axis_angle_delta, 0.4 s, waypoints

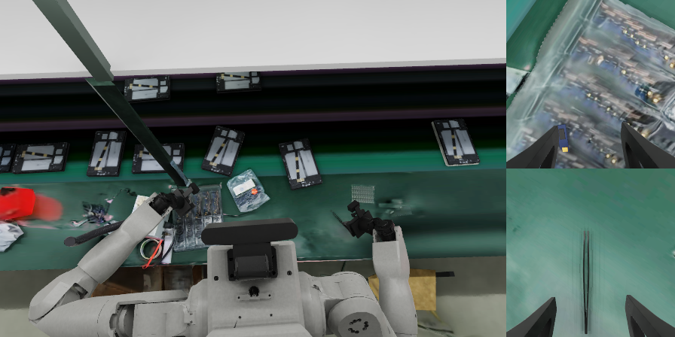R 285 -416 67, 41 33 -85, 55 -83 -6, 55. L 416 264 64, 25 -32 -92, -83 -56 -3, 51. Camera 54 -10 1296, 38 -1 -93, -7 -100 -2

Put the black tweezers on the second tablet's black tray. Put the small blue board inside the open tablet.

right position: 0.0 0.0 0.0; rotation: -0.05 0.71 0.70 0.8; gripper: 5.6
left position: 2.0 2.1 0.5; rotation: 0.78 0.43 -0.46 5.0; gripper: 5.1
